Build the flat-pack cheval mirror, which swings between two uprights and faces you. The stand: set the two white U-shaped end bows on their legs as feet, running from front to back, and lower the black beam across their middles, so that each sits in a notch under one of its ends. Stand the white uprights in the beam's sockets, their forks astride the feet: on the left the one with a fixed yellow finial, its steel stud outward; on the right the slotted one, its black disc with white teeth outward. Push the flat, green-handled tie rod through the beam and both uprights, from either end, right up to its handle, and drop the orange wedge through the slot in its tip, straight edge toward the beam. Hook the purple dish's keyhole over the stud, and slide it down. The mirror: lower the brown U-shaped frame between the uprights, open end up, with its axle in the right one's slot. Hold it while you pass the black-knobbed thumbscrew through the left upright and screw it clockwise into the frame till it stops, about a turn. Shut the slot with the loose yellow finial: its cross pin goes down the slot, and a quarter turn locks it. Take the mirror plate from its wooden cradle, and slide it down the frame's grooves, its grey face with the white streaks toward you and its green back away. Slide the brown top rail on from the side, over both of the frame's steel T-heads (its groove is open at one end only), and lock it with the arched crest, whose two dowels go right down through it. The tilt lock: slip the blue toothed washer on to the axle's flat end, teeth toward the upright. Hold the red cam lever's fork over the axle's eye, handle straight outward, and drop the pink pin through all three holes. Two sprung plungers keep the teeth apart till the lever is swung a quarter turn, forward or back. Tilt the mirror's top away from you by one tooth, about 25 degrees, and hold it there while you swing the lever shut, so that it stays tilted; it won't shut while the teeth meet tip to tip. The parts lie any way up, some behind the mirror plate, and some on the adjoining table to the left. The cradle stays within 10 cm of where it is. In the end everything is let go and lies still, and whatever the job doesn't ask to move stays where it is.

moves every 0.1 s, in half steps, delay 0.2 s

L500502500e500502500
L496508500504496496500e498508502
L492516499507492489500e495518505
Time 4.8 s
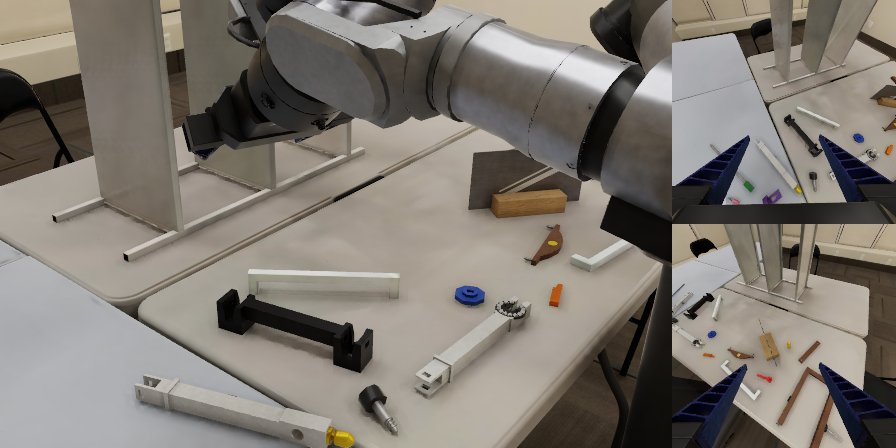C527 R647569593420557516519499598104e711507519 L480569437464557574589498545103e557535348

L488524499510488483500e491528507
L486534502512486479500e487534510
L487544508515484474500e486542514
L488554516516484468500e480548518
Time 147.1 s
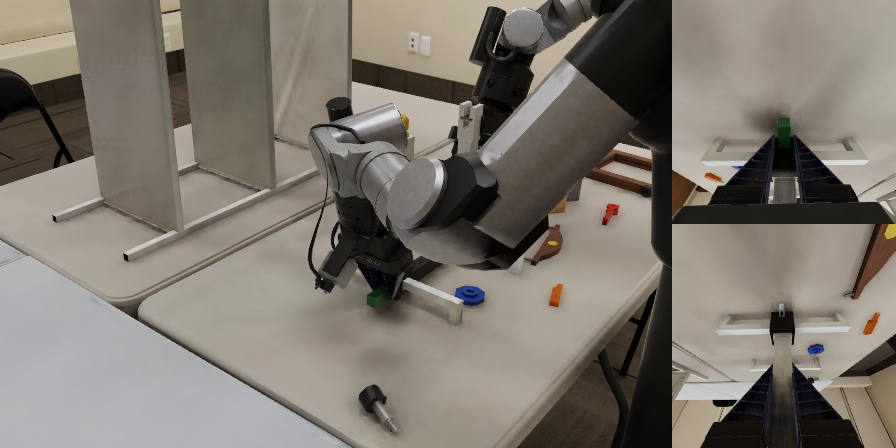C527 R557633537470589466576501435024e636536565 L521654496513598517423499564029e533582421

L491462489
L491452491
L494452497
L496470500
L496488502
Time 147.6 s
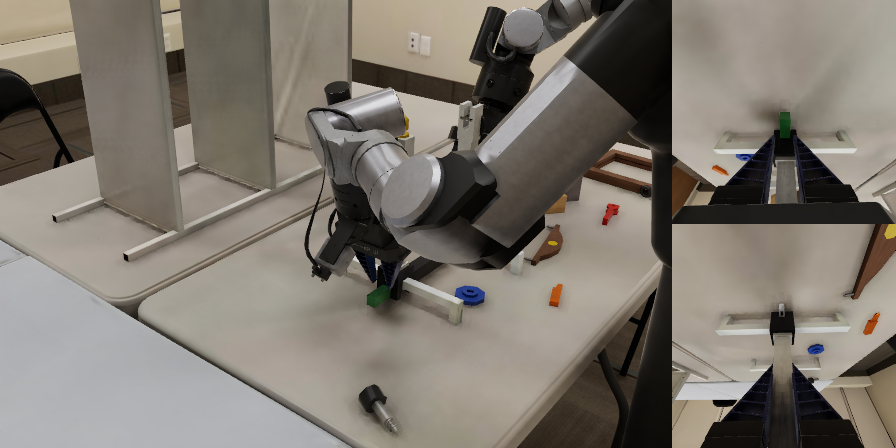C527 R557633537470589466576501435024e636536565 L520647494513598516423500564029e531581419

hold
hold
R500502498500500500520
R500502498500500500520
R502502498500500500516
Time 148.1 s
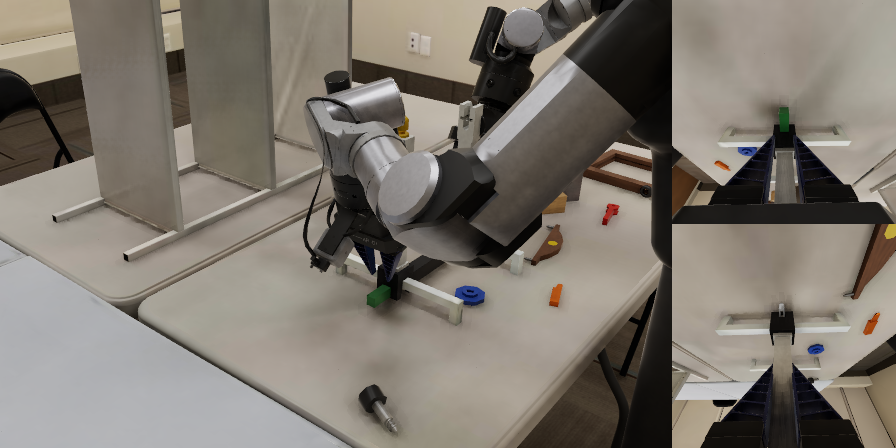C527 R557633537470589466576501435025e636536565 L520645494513598517424499564029e530580419

hold
hold
hold
hold
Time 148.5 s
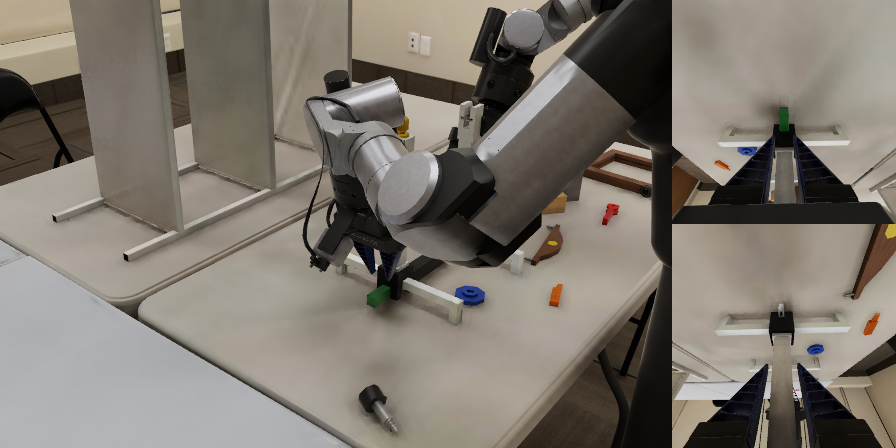C527 R557633537470589466576501435043e636536565 L519645494513598517424499564029e530580419

R505482509
R512464515
R510454517
R512454513
R507472507
R500490500
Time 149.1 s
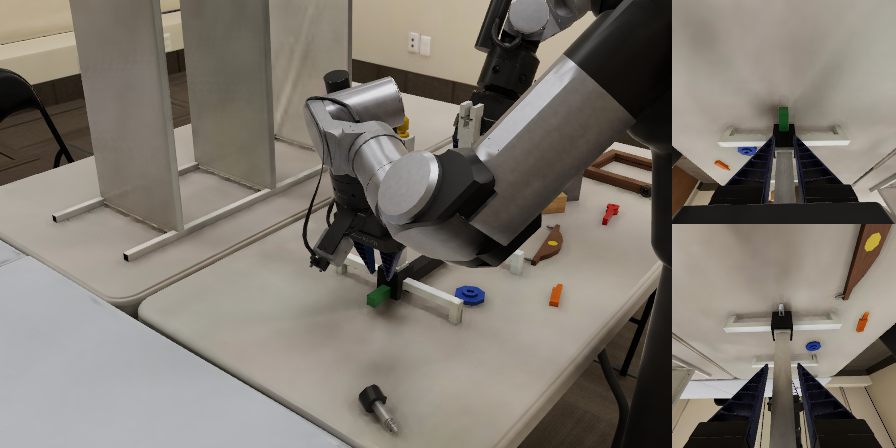C527 R560626540470589466576501435043e639532566 L519644494513598517424499564029e530580419

R500498496
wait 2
L506496497e500500496
L517488490e498500482
L535478476502504500500e498500466
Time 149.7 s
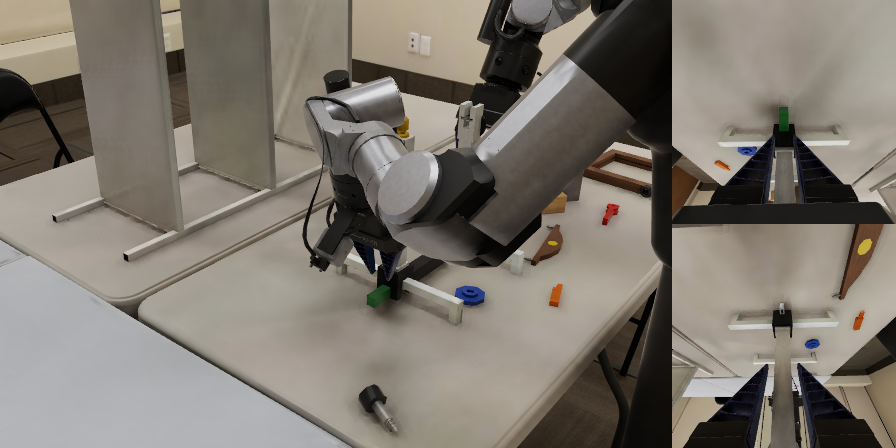C527 R560624541470589466576501435043e641531566 L519644494513598517424499564029e530580419

L552470462500506500500e498500452
L567466454500508500500e498496448
L577466449500510500500e500494446
L576472443498510498500e500494450
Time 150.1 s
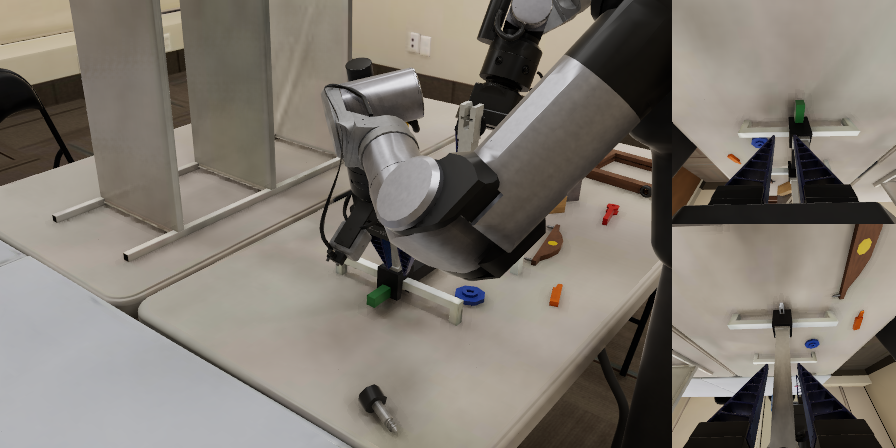C527 R560624540470589466576501435043e641531566 L527639488514598517424499565029e530579412

L565478452498510498500e502494462
L543488469498506500500e501496478
L520496486e501498490
L505500495
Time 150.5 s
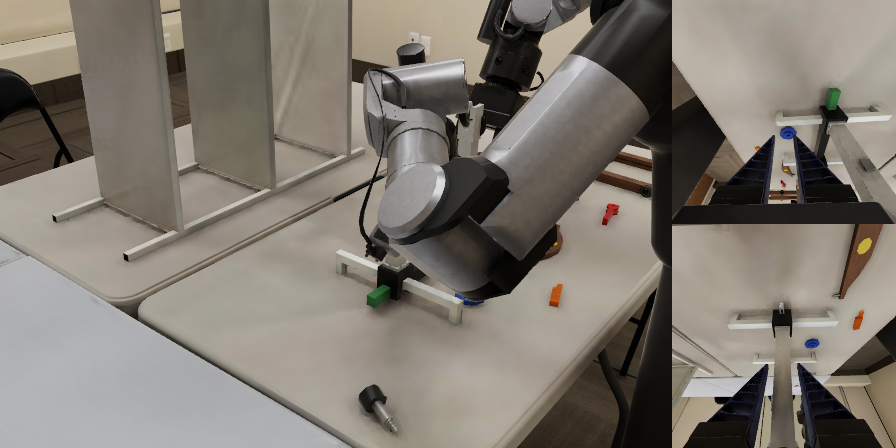C527 R560624540470589466576501435043e641531566 L540633478515598515428500570029e529578403

hold
L502502498
L502502498
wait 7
L509502505500506500500e499500506
L526502515502522500500e496500519
L546500531506542501500e490498535
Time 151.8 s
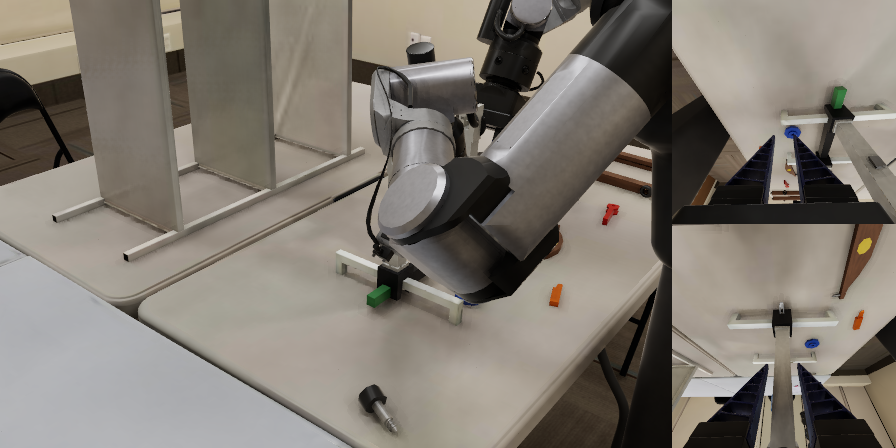C527 R560624540470589466576501435043e641531566 L542633477515598515429500571029e529578403

L565502539510558503500e487494548
L577506537511570505500e487492558
L582508531509578505500e486488566
L581510523509580507500e486482570
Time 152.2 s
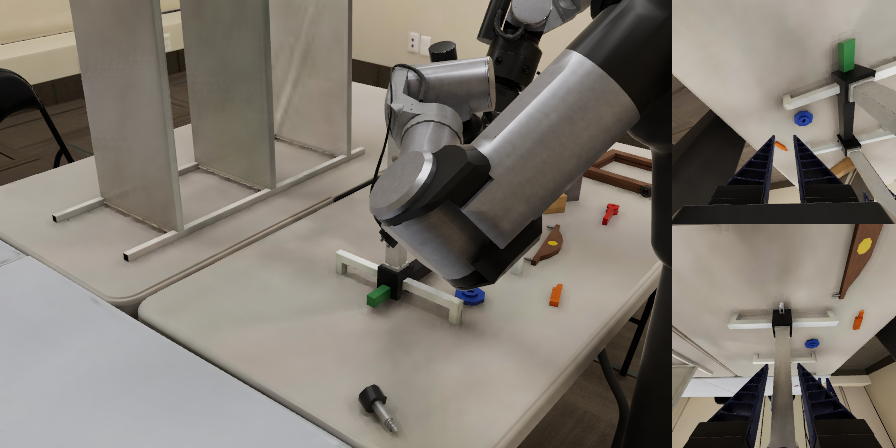C527 R560624540470589466576501435043e641531566 L553634483519597514458495591029e527577410

L572514512507578509500e488480566
L560518499505574507500e491480559
L544516495505562507500e494480549
L527514493503546508500e495482539
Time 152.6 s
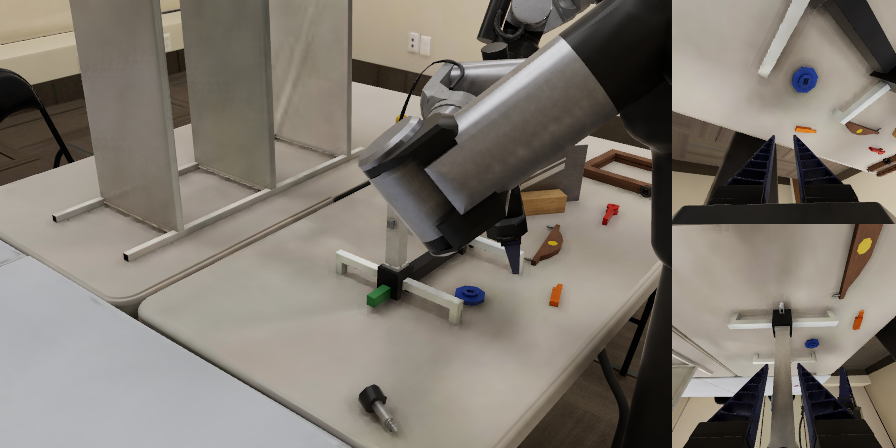C527 R560624540470589466576501435043e641531566 L569636486521598508516489598029e525574423

L516508496500528504500e497488527
L506502499500510502500e499496512
hold
hold
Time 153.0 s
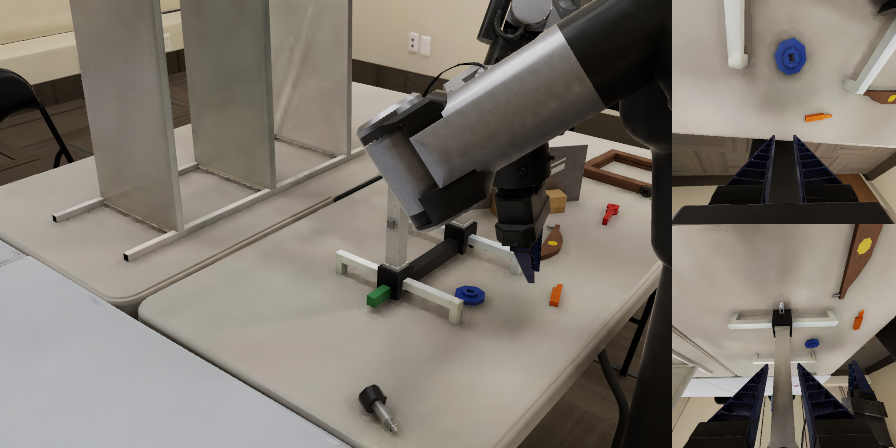C527 R560624540470589466576501435043e641531566 L575639484519598503544489589029e524571429

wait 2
L503500506502506502500e501498506
L508504515508520503500e500494516
L519506528517538506500e502488530
L526510535521554512500e503484542
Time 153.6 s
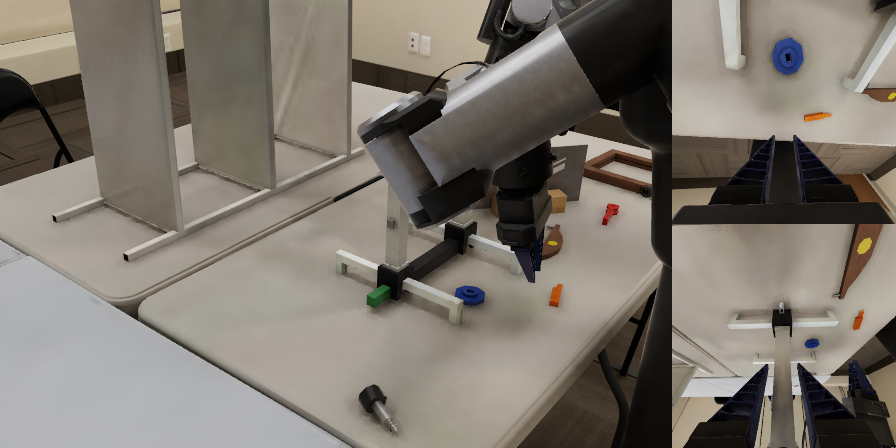C527 R560624540470589466576501435043e641531566 L576639485518598504548487587029e524570431

L533512538526568513500e506478552
L535516538526576517500e507472556
L532518534527582521500e509468559
L532518530525584521500e511466555
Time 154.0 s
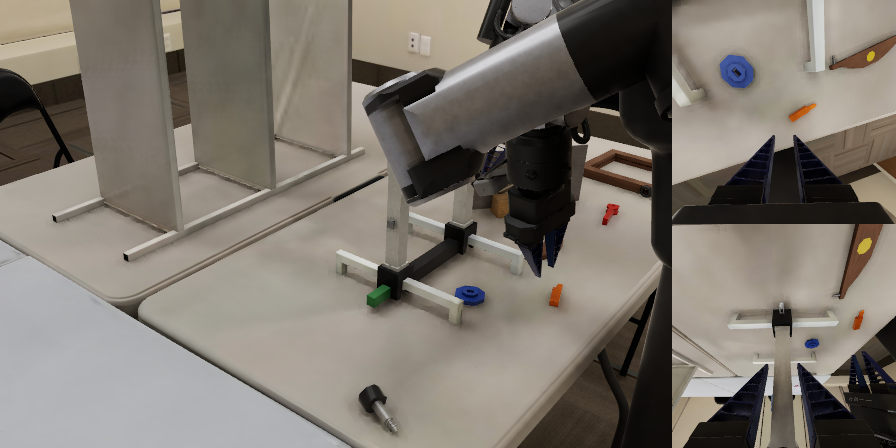C527 R560624540470589466576501435043e641531566 L581641492515598513577480561029e524567438

L525520523523580521500e512466551
L520520516520574520500e511468545
L511518509516564518500e510472537
L507514505510550517500e509478529
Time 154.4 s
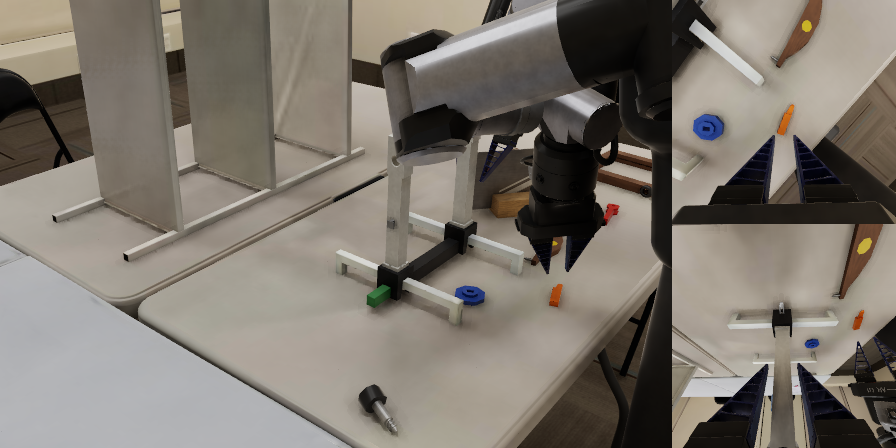C527 R560624540470589466576501435043e641531566 L589645499512596525599489494029e527560450

L502510504505528511500e508488519
L500504504502510504500e503494506
hold
hold
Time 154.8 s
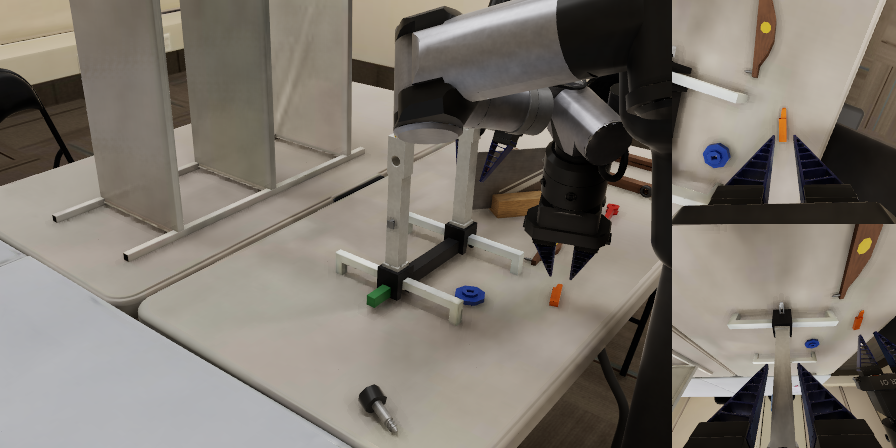C527 R560624540470589466576501435043e641531566 L591647500511595528593500464029e529556456

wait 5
L500514504
L501528508
L502530504
L502524504
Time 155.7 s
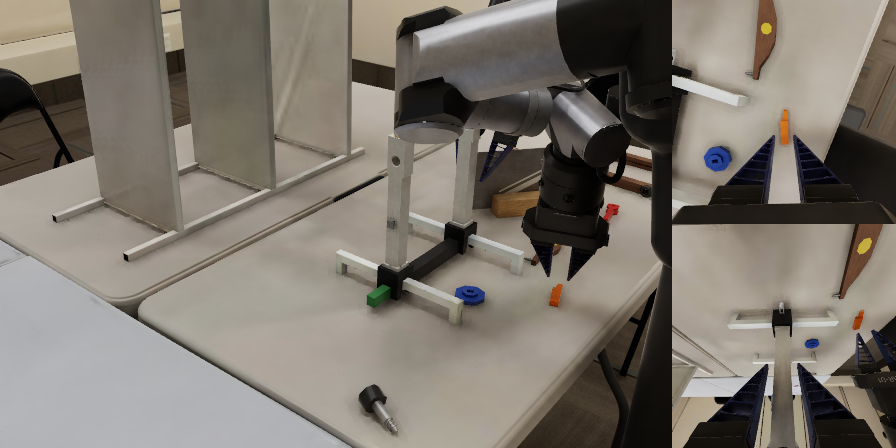C527 R560624540470589466576501435043e641531566 L590649501511595528593500464029e529557456

L502520504
L502516504e505522489
L502510500e503520488
L504508500
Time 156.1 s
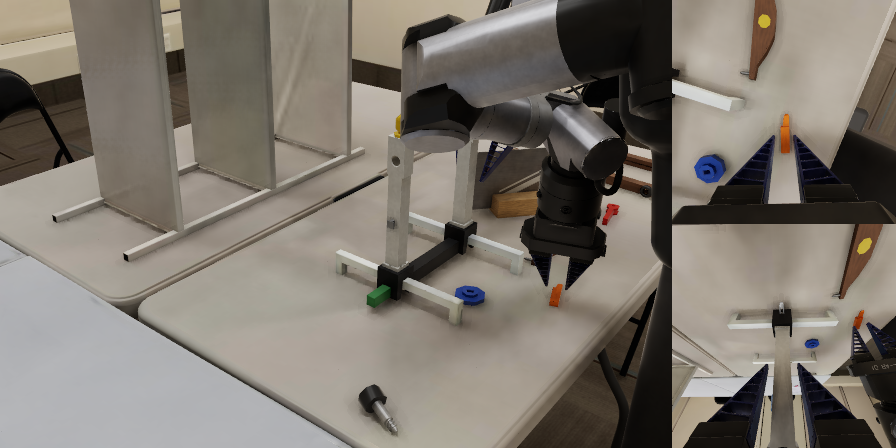C527 R560624540470589466576501435043e641531566 L590654502511595528593500463029e531559456

L502508504
L504510504
L504510502
L502510500
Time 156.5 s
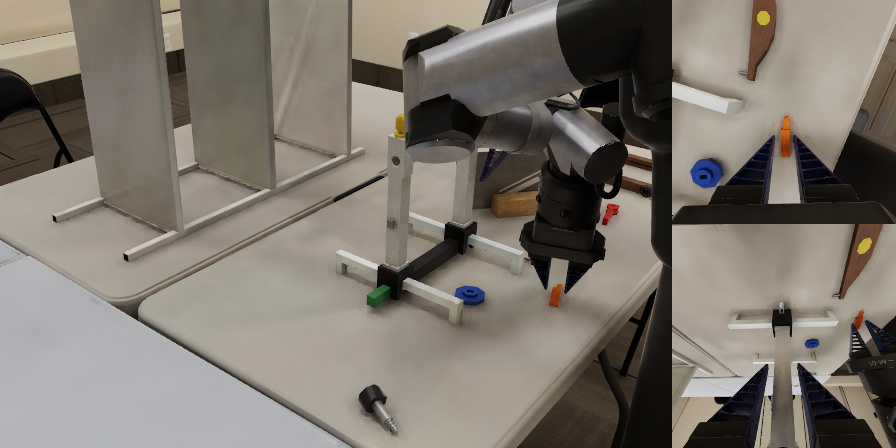C527 R560624540470589466576501435043e641531566 L591655502511595528593500464029e532562455

L502508500
L502504498500498498471e501512490
L504502498500498498471e501512490
L500500500500498500486
